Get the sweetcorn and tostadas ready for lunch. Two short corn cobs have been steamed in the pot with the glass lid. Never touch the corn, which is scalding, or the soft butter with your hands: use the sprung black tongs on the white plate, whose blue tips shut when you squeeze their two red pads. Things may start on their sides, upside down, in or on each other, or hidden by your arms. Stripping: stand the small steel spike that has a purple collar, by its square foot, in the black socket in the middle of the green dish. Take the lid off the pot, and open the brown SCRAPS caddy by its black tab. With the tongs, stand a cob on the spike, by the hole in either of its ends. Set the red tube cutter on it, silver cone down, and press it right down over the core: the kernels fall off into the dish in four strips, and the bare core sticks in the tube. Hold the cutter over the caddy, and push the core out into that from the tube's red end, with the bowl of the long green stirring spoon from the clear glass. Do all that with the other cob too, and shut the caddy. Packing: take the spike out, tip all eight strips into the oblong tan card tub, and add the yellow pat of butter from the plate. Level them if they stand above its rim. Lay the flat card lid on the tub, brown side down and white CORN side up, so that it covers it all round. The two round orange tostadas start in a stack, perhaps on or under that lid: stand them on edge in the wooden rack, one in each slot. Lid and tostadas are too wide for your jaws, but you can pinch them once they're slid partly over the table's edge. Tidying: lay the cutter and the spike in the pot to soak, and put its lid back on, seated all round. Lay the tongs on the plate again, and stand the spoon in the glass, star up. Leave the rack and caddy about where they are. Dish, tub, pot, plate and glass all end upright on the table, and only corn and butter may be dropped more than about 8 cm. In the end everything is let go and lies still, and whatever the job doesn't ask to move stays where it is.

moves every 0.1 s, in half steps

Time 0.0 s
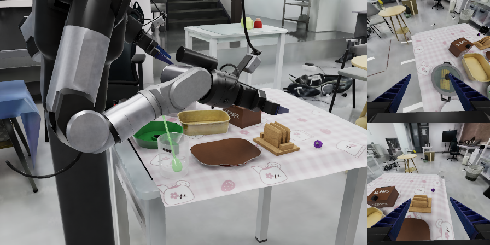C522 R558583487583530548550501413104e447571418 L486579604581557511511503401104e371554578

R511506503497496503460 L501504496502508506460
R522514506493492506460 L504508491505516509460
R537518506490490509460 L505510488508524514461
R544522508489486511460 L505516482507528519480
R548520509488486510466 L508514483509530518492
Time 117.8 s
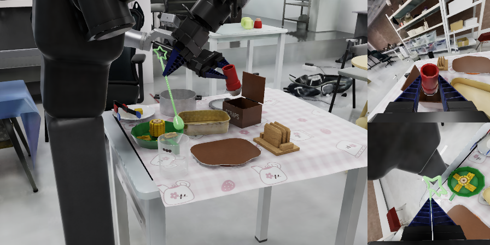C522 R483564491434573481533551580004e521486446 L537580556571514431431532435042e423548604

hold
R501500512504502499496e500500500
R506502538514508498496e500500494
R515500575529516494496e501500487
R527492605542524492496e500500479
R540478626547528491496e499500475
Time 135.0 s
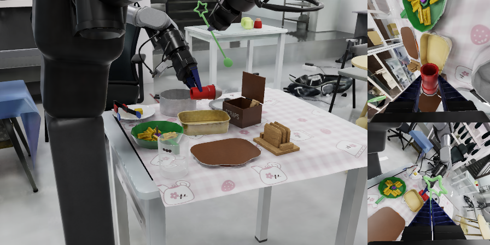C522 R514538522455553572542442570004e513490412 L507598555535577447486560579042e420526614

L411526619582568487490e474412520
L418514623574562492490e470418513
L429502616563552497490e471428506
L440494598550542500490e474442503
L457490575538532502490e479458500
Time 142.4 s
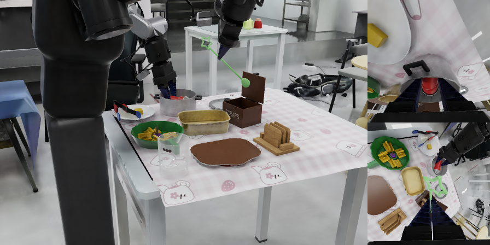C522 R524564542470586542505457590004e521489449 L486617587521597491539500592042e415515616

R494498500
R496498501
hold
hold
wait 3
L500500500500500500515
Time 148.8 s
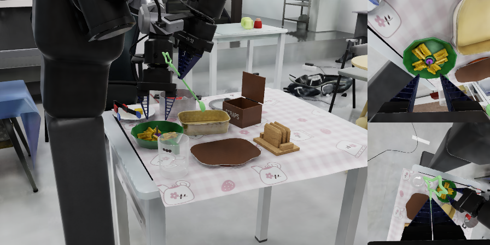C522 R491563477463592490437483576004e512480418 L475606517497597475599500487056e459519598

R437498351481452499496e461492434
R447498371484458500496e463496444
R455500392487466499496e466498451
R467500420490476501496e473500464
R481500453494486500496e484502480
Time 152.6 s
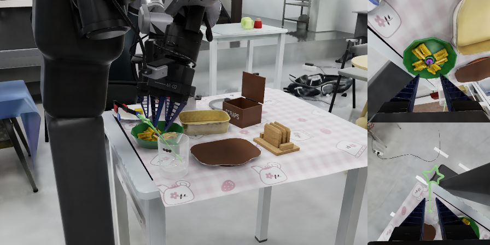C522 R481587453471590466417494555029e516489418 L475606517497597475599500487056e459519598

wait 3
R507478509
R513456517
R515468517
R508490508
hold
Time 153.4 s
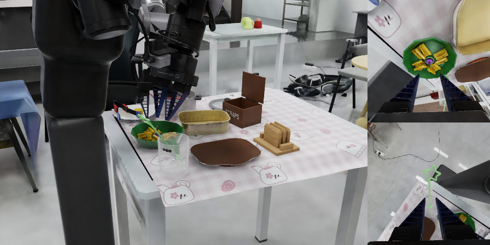C522 R483581456471590466417494555029e515486419 L475606517497597475599500487056e459519598

hold
R501500502e500500500
R507502509501504498500e501500502
R513504517501510496500e504500505
R520506528502516493500e505502511
R525508537504520491500e506504513
R531510543503524489500e509506516
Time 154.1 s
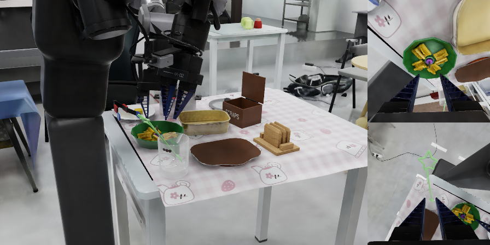C522 R488582462473592472425498566029e516487421 L475606517497597475599500487056e459519598

R535512550503528489500e509508518
R541512557504534486500e510508520
R546510562506538486500e510508520
R549510569507540488500e510508522
R552510575509544487500e512510528
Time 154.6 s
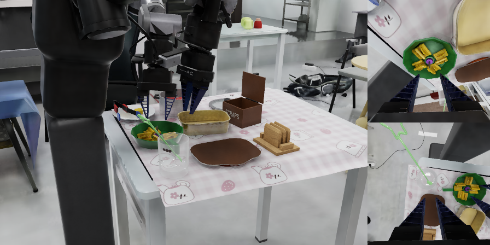C522 R500585478477596485452502588029e519489427 L475606517497597475599500487056e459519598

R555510578511546487500e510512528
R558508581511550487500e511514530
R561504585511552489500e512514534
R562502588512554490500e510516535
R563500590514556492500e510518535
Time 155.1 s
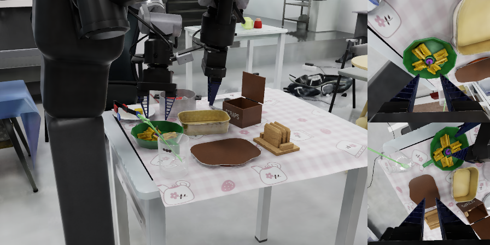C522 R516586500485599504500495600029e521492435 L475606517497597475599500487056e459519598

R563498590517556495500e509518533
R564496588518558497500e508518535
R564494588516560498500e506518538
R562492587517560501500e506520538
R561492585519558503500e504520536
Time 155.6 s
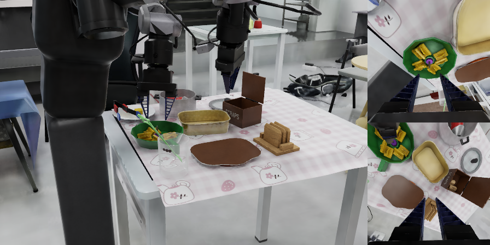C522 R532584523495597526552481583029e523497444 L475606517497597475599500487056e459519598

R562490580519558503500e503520534
R557488577521558507500e501522535
R556488574523558508500e501522533
R554490568521556509500e500520531
R551490563520552511500e499520534
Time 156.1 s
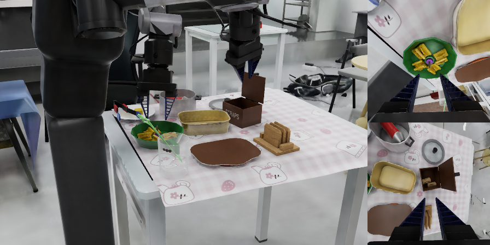C522 R547581542508590543588474539029e523502453 L475606517497597475599500487056e459519598

R550490559522550512500e498520532
R548492553522550512500e497520528
R542494546518546514500e495520528
R539494541518542514500e495518528
R537494537518540514500e496516524
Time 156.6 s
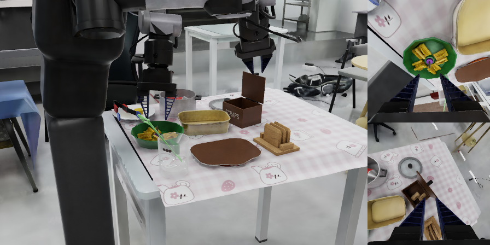C522 R559579555518583553598483493029e522507460 L475606517497597475599500487056e459519598

R534496532516538512500e496516522
R531496529516534512500e495514520
R525498524513528511500e496512516
R522500519511526509500e496512514
R517500516511520509500e497510511
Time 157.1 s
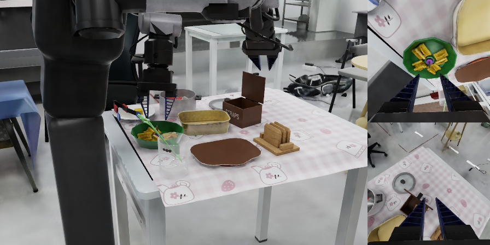C522 R566578561526578557593495464029e521510465 L475606517497597475599500487056e459519598

R513502511508516508500e498508507
R510502507505512505500e498506507
R502502508503506503500e499504504
Re501502502
hold
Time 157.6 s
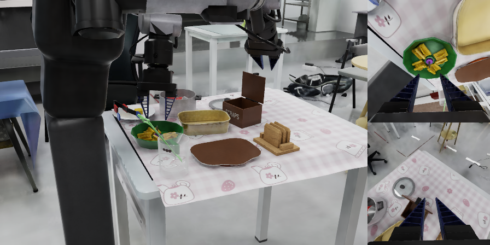C522 R568578563528577558590500457029e521511466 L475606517497597475599500487056e459519598

hold
hold
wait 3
R499526496500500500470
R500552494500502500470
R476544475499502498485
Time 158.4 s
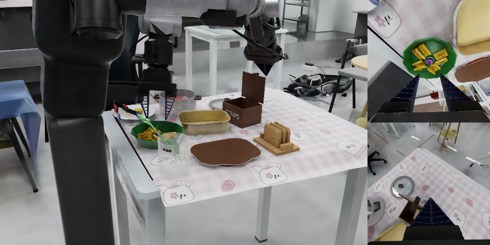C522 R567584562528577558590501456000e521513465 L475606517497597475599500487056e459519598

R455516465
R442506464
R440512465
R444522464
R447528465
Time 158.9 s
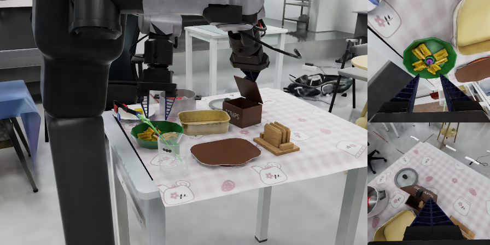C522 R555587552529576558589500455000e523512452 L475606517497597475599500487056e459519598

R450540468
R455546471
R464552477
R472554481
R482548488
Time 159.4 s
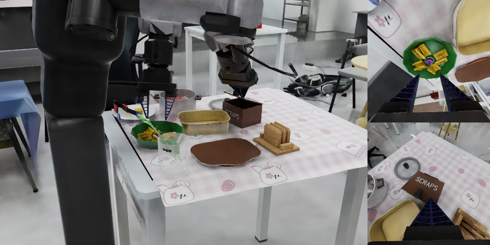C522 R546599547529576558590500456000e523518447 L475606517497597475599500487056e459519598

R486538494
R495528497
R497528497e492536494
R497518497e494528493
R499506498
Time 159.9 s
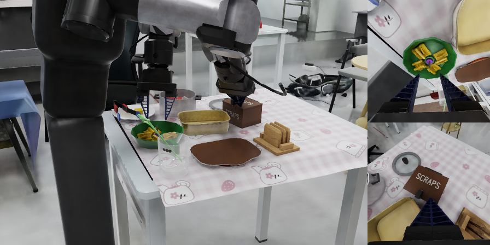C522 R545605546529576558590500456000e522523446 L475606517497597475599500487056e459519598

R499484498
R499466498
R502438501
R501422504
R502448506
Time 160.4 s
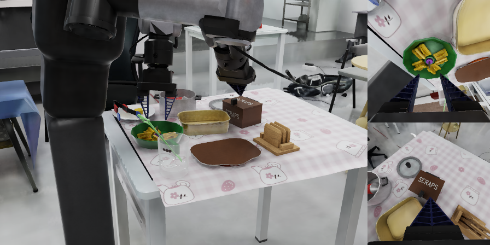C522 R544594546528577558590500456000e523518445 L475606517497597475599500487056e459519598

R502480506e499500496
Re499508496
hold
hold
hold
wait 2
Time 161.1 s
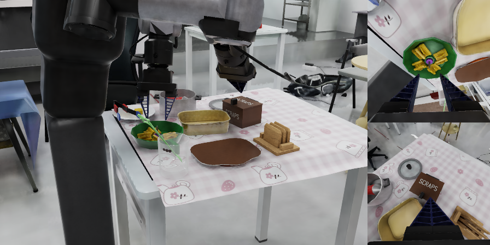C522 R544593546529576558590500456000e523518444 L475606517497597475599500487056e459519598

L500510500500500500463
L502520499500500500463
L498518499499500502477
L498514499499500502495
L498516499
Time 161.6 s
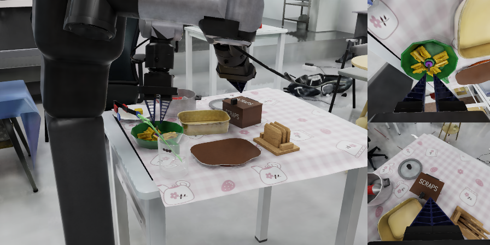C522 R544592546529576558590500456000e523518444 L476609518496597474599500487020e459521598

L498516499
L498512499
L499510498
L498510499
L498512499
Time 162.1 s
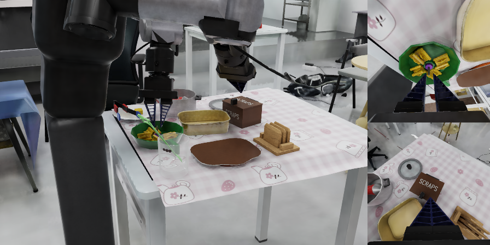C522 R544592546529576558590500456000e523518444 L476612518496597474599500487020e459522597

L497512497
L498506499
hold
hold
hold
L499500498500500500480
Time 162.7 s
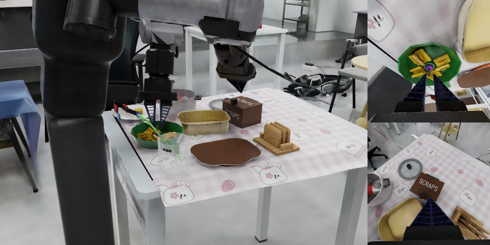C522 R544592546529576558590500456000e523518444 L476613518496597474599500487014e459523597

L499500498500500500480
L498500499500500500493
L498500499500500500495
L498500499500500500495
L498500499500500500495
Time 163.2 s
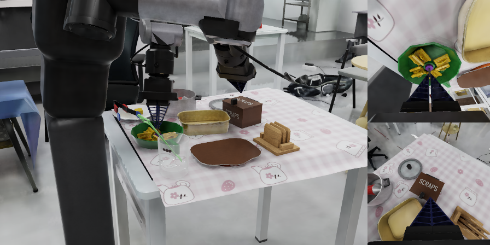C522 R544592546529576558590500456000e523518444 L476613517496597474599500487006e459523597

L498500499
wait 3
L500494500
L500488500
L502470499
L502456499
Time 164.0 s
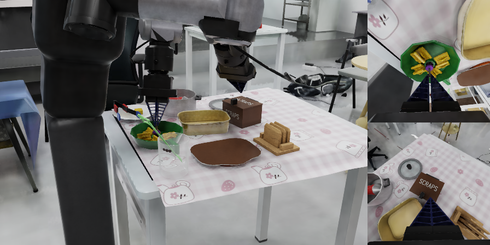C522 R544592546529576558590500456000e523518444 L475609517496597474599501487006e459521598

L504426499
L504402499
L508436498
L506482500
hold
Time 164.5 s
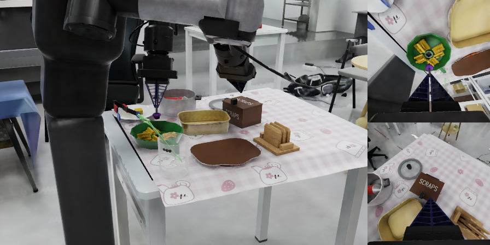C522 R544592546529576558590500456000e523518444 L476596517496597474599500487006e458513600

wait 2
L506498507500496500495e491500507
L523496529496482501495e468504526
L545494562492464502495e434508548
L555496601490450503495e407506559
L553498637494442502495e388496560
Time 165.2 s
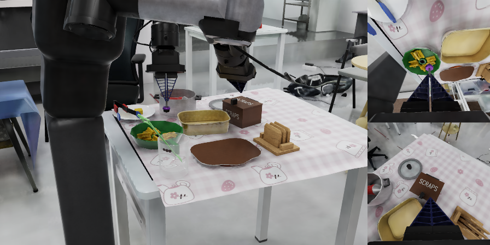C522 R544592546529576558590500456000e523518444 L484595534503595470599502515006e444513608

L540500665501440502495e381486550
L521498673504444501495e386476536
L505494665506452500495e398468522
L494492635506464500495e422468511
L495494585506478500495e454478505
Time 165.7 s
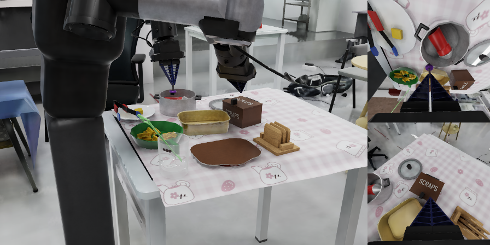C522 R544592546529576558590500456000e523518444 L487594573513597477584501553006e419507616

L498498532502490499495e484492500
L502498506
hold
hold
hold
L504526501
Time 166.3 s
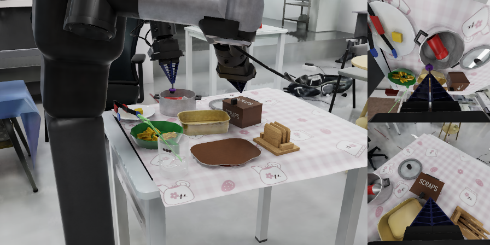C522 R544592546529576558590500456000e523518444 L487594575514597478583500556006e418506616

L506548500
L499538496
L499530498
L500534500
L496536499
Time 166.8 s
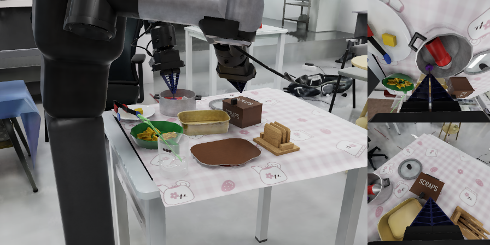C522 R544592546529576558590500456000e523518444 L487604575514597478583501556006e419511616

L498528501
L500522500
L500518500
L499514498
L499512498
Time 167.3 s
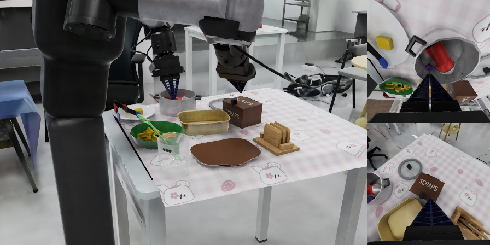C522 R544592546529576558590500456000e523518444 L487609575514597478583501556006e420514616

L500512500
L500512500
L500512500
L499510498
L499506498
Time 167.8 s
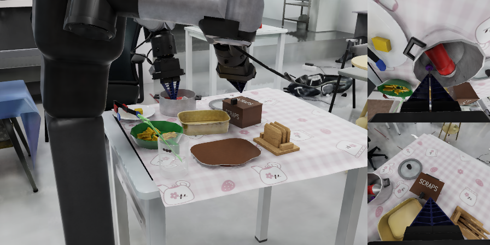C522 R544592546529576558590500456000e523518444 L487611575514597478583501556006e421515616

hold
hold
hold
L500500500500500500515
L500500500500500500515
L500500500500500500511
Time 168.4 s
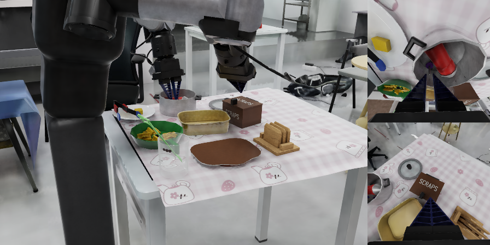C522 R544592546529576558590500456000e523518444 L487611575514597478583501556019e421515616

hold
hold
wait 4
L500476500
L500450500
L504462501
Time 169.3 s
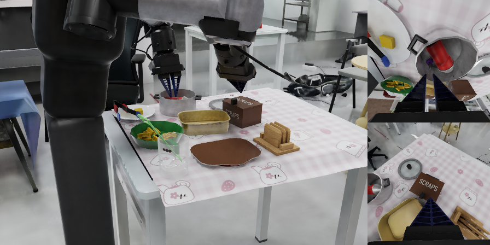C522 R544592546529576558590500456000e523518444 L487606575514597478583501556019e420513616

L502488499
hold
hold
L513498503501500498500e504504499
L551494511504498491500e516518498
L602486521503494481500e529538492
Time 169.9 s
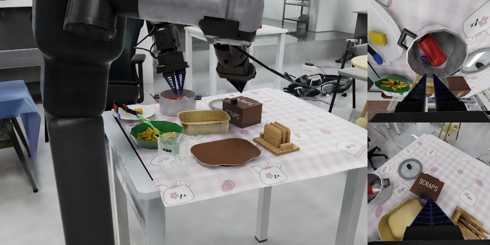C522 R544592546529576558590500456000e523518444 L495604577519596479582496557019e422516615

L638480532501488475500e540556487
L654476544501480473500e548570478
L654476552495472474500e550578469
L637486557488464480500e549580461
L607506561484458486500e543580455
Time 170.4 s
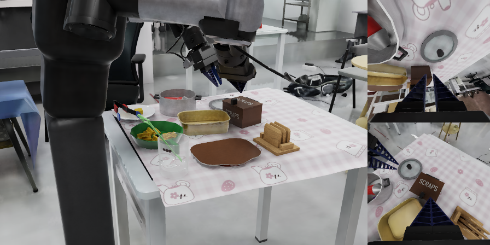C522 R544592546529576558590500456000e523518444 L532600588544588483564482574019e434534608

L574528556479458493500e536574450
L538550547476460503500e532566450
L515560531477466508500e524554454
L499558517480474510500e516540462
L495538505487484506500e508524477
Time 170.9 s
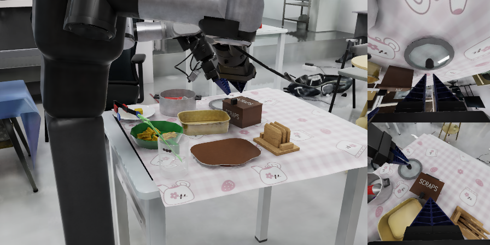C522 R544592546529576558590500456000e523518444 L540612596546587481540499592019e441548597

L495518504494494502500e500510492
L498504501
hold
hold
hold
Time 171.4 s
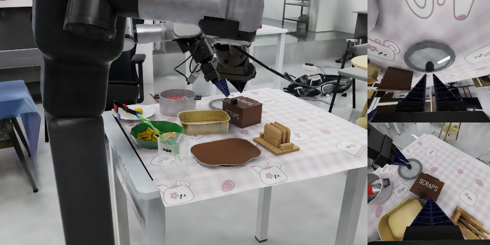C522 R544592546529576558590500456000e523518444 L540613597546587480539500592019e441549596

L500510500500500500531
L502518499500500500531
L500520500501500502518
L500516500
L502510499
